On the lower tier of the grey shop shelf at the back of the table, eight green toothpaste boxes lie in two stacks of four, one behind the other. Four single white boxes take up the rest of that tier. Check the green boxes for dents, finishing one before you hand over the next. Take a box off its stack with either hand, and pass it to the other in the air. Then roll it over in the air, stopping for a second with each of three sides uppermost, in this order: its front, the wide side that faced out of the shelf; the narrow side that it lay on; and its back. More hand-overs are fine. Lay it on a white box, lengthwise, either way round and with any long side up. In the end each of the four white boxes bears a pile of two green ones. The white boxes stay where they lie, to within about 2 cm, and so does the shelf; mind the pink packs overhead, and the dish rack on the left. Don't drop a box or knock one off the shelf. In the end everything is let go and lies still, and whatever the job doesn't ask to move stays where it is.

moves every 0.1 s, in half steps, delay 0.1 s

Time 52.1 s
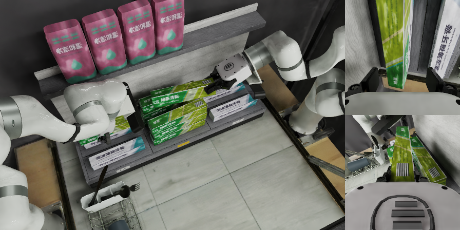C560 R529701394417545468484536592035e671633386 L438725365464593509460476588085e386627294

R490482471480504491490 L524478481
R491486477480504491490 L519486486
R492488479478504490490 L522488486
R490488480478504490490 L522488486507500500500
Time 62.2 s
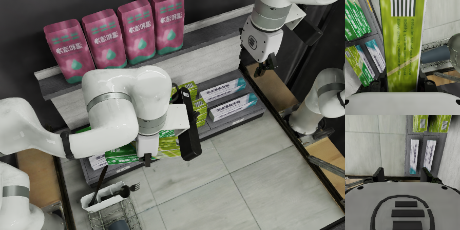C560 R559661384502600501456500590068e656628393 L484678325488599499486499599039e394626292

hold
hold
R481516500e488498503
R430556505500502500500e457492510
R381612509e417490518
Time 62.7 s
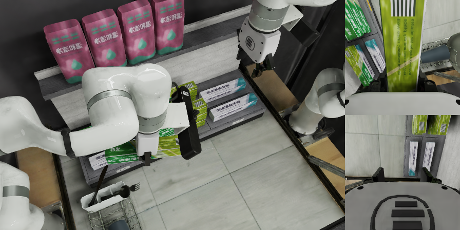C560 R555663384501600501456499590068e653628393 L484678325487599499486499599039e394626292

R365658509e392494519
R377678505499500494500e386502516
R406664499499500494500e401508511
R448612499e433510506
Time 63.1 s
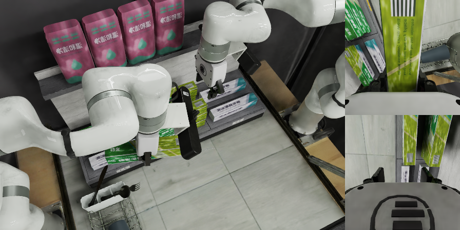C560 R528693385500600501456500590068e635627397 L484678325487599499486499599039e394626292

R484548500e473504502
R498508501
hold
hold
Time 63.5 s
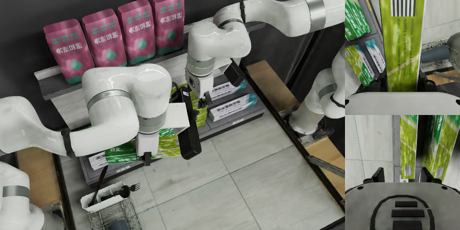C560 R524703385502600500456501590068e627628397 L484678325487599499486500599039e394626292

hold
R497510502 L510498497490496495490
R495522503 L519496493479494489490
R496530505 L521494499474490488490
R497530507 L521494496470488485490
R497530507 L521494499467488485490
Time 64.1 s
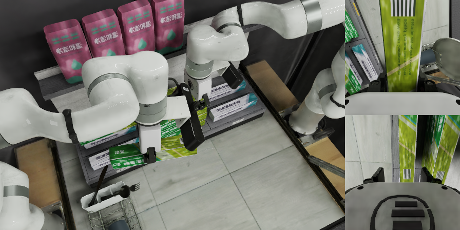C560 R522707385502600500456500590068e626628397 L488677323496598482482517597039e395626293

R496530505 L520494497467488485490
R496530505 L521496499468488486490
R494530506 L520496497468488486490
R495530508 L520498497467488487490
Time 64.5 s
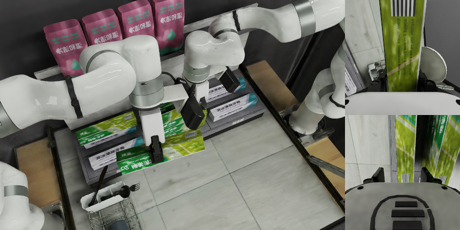C560 R521713386502600500457500590068e624629398 L494675321511589455478546586039e397627296

R497530507 L520498497466488486490
R498530504 L520498497468488486490
R499530503 L517498497468488486490
R502530503 L517498494466488486490
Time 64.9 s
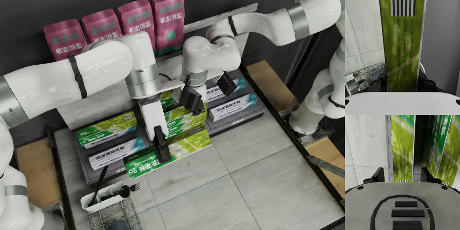C560 R520719387502600500456500590068e622629398 L499673319525573436479569570039e398627297

R502530503502498499500 L518500496467488487490
R502532503 L518500496467488487490
R503532501 L518498496466488486490
R503520501 L518500496467490487490
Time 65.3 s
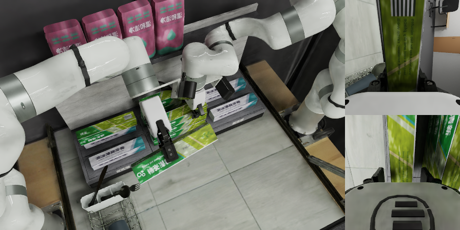C560 R520724387502600501456500590068e621629398 L503671317537553424483584551039e399627299

R503508501 L517500494467490487490
R500500500500500500460 L519500493467488487490
R500500500500500500460 L518500496467488487490
R500500500500500500469 L519500493466490486490
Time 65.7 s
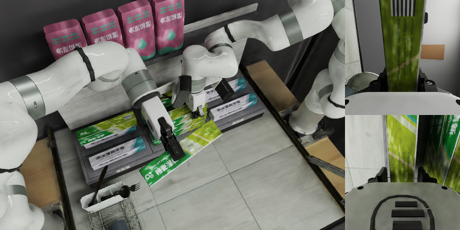C560 R520726387502600501456500590038e620630398 L508669316549525417491597524039e401627300

R500500500500500500488 L517502494467490487490
R500500500500500500491 L510504497470492490490
R500498500500500500492 L503504498473492491490
R500494500500500500493 L500506500486494497490
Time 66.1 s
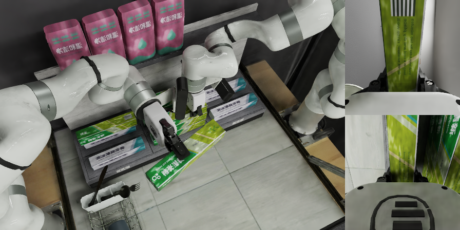C560 R520726387502600501456500590034e620630398 L511668315555504417499600504039e403628301

R500488500500500500493 L497508499
R501486497
R500484496
R502486492
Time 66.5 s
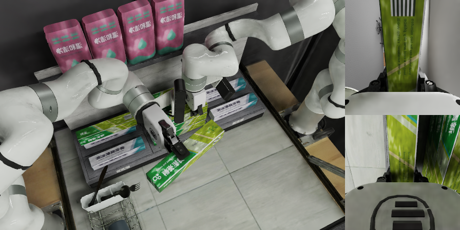C560 R521724387503600501456500590034e621629398 L511669315557500418500600500039e404628302

R503488489
R504492488
R506494487
R508496486
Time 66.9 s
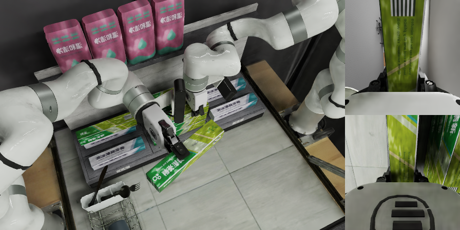C560 R522723385503600501456500590035e622629397 L511669315557500418500600500039e404628302

R506496487
R507496489
R506494487
R504496491
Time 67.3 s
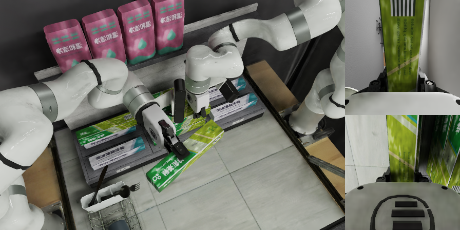C560 R523722383503600501456500590036e624629397 L511669315557500418500600500039e403628301

R501498495
R509498495 L489496505509502506490
R515498493 L478494506518502515490
R517498490 L476484510525502518490
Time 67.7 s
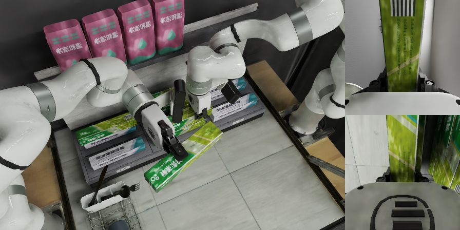C560 R525722382503600501456500590036e625628397 L509670315556509417493600507039e401627300

R519498489 L475484508529504520490
R519498489 L476484507530504522490
R518498491 L478484506530502522490
R518500491 L478484506531504521490
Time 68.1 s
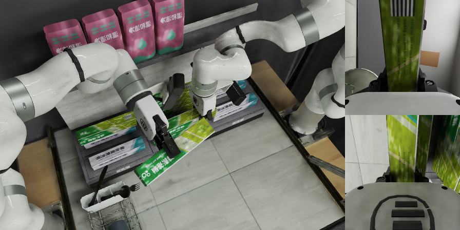C560 R529722380503600501456500590036e628628397 L503669318550537421475593527039e395627297

R520500490 L477484505530504522490
R520498490 L479484504530504522490
R517498490 L479486504529504520490
R510498494 L489488502518504510490
